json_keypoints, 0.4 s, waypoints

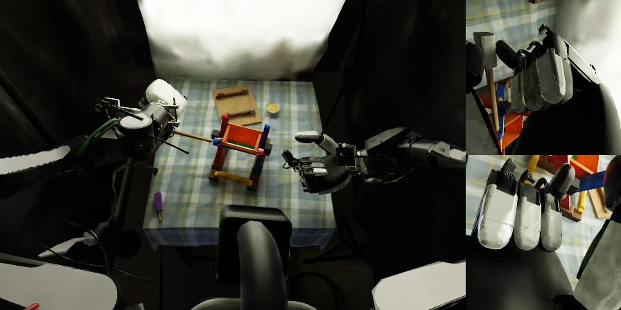R 360 -106 165, 72 69 6, 41 -49 77, 33, tips 44 102 68, 46 42 74, 24 75 6, 38 73 -9, 50 73 -26. L 427 229 130, 0 -1 -100, 97 -25 1, 14, tips 39 -92 70, 39 -51 72, 23 -73 11, 38 -73 -4, 48 -73 -18. Camera -12 25 755, 50 1 -86, 3 -100 1
{"right": {"points": [273.5, -189.1, 158.5, 349.3, -93.4, 144.7, 371.0, -119.4, 185.8], "thumb": [44.5, 101.9, 67.8], "index": [46.0, 42.5, 73.6], "middle": [23.9, 75.5, 5.6], "ring": [38.2, 72.9, -8.8], "little": [49.7, 72.7, -26.0]}, "left": {"points": [427.1, 230.7, 250.4, 443.9, 225.0, 130.5, 410.8, 233.7, 130.3], "thumb": [38.7, -92.1, 70.1], "index": [38.9, -50.7, 72.0], "middle": [22.9, -72.7, 11.3], "ring": [38.2, -72.6, -3.5], "little": [47.6, -73.1, -18.3]}}

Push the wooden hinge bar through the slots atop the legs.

{"right": {"points": [284.0, -167.8, 179.9, 325.8, -68.1, 120.0, 370.3, -82.6, 156.3], "thumb": [44.5, 101.4, 67.8], "index": [46.0, 42.8, 73.5]}, "left": {"points": [427.2, 230.6, 250.4, 437.2, 226.6, 130.4, 417.9, 231.6, 130.3], "middle": [23.0, -72.7, 11.3]}}
